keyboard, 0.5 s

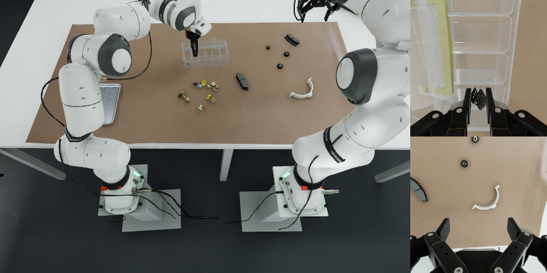R 418 650 819, 6 100 -6, 100 -6 -4, 87. L -69 915 925, 0 100 0, 10 0 -100, 21. Camera 987, -2 90 43, 100 2 0

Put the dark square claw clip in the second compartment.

L> f13 x21
